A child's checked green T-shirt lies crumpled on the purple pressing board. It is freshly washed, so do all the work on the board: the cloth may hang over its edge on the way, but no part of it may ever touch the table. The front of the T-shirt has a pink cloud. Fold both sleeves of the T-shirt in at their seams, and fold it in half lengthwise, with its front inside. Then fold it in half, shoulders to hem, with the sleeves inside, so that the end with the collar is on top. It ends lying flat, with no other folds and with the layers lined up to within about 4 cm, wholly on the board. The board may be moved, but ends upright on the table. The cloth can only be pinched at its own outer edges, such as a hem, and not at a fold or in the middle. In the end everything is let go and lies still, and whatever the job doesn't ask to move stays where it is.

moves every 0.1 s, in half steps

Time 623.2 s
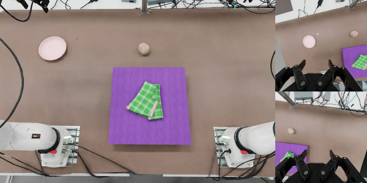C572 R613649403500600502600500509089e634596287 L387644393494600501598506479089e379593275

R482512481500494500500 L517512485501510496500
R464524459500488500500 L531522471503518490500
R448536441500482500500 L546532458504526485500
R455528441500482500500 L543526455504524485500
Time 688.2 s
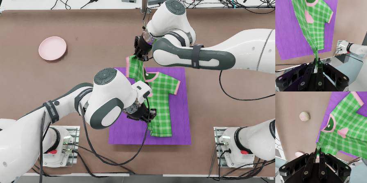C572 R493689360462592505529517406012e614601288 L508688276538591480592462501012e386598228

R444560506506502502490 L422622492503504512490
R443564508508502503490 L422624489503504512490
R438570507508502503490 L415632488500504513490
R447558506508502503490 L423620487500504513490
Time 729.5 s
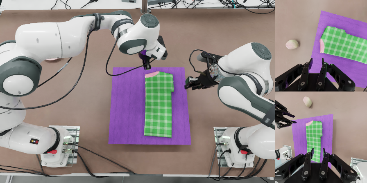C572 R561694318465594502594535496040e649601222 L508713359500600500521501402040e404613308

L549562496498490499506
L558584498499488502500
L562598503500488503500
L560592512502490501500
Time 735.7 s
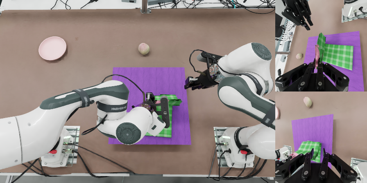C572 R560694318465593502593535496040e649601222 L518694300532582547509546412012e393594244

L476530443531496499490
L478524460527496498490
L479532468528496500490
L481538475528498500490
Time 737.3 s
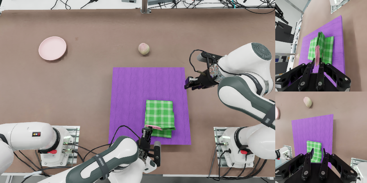C572 R560694318465593502593535496040e649601222 L514723271534566567505570429026e400611211

L507496521507498498513
L506496518505498497500
L508496516505498497500
L506496512505498497500
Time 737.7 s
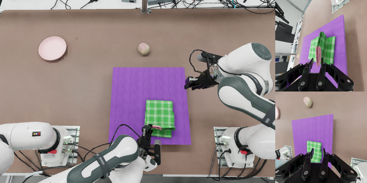C572 R560694318465593502593536496040e649601222 L514723273534565568506571429034e400612210

L505498507
L503498502
hold
L501500496
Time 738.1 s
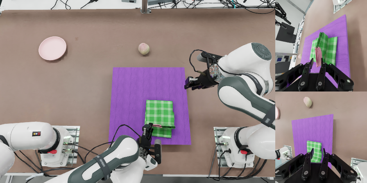C572 R560694318465593502593536496040e649601222 L515723275535563570507572431034e400614208

L498502493
L497468472499500502506
L495432452499500502506
L492410455495500503506
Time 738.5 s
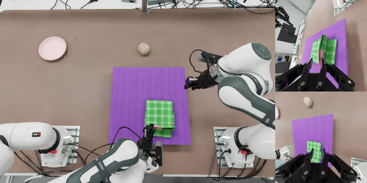C572 R560694318465593502593536496040e649601222 L517718272536561570509573432039e398613208

L485404465491500505500
L479416481484500510500
L474430497480498512500
L473464504482498514500
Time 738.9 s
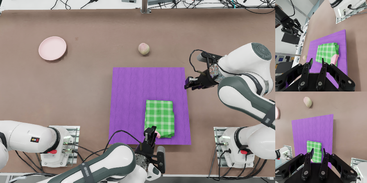C572 R560694318465593502593536496040e649601222 L518702268538561570511572431040e390608211

L475494503483500515500
L474516500488500516500
L476522501492500514500
L476520501494500513500
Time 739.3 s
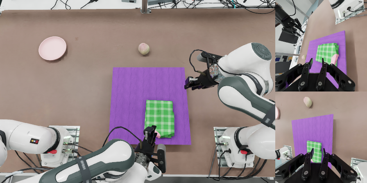C572 R560694318465593502593536496040e649601222 L517700268537564567510569429040e388605216

L478518503494500513500
L479518501494500511500
L486516499494500508500
L490512500493500505500
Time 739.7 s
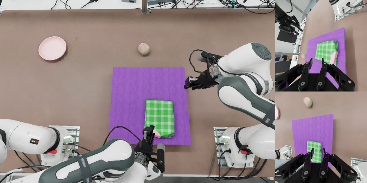C572 R560694318465593502593536496040e649601222 L515702268534566567507569428040e388603218

L494508501
L498502503
hold
L502496501
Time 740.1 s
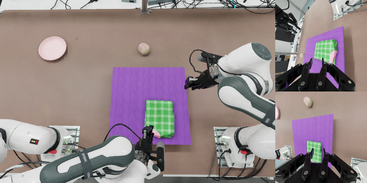C572 R560694318465593502593536496040e649601222 L514703268533569565506567426040e389602221

L502496501
L502496501
L502496504
L503494505
L503494505
L503494505
L503494505
L503494505
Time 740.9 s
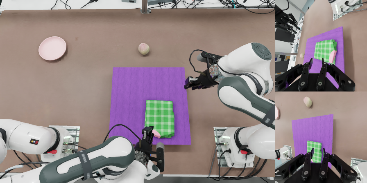C572 R560694318465593502593536496040e649601222 L514703268533569565506567426040e389602221

L503494505
L502496504
L502498504
hold
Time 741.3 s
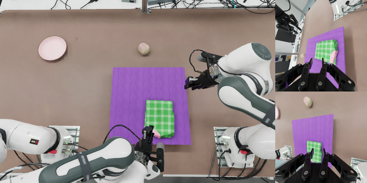C572 R560694318465593502593536496040e649601222 L514702268533568566506568427040e388602219

hold
hold
hold
hold
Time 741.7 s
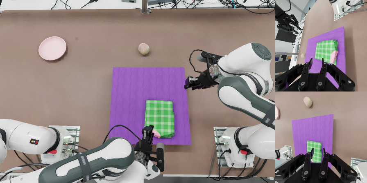C572 R560694318464593502593536496040e649601222 L514702268533567566506568427040e388603219

hold
hold
hold
L502502497
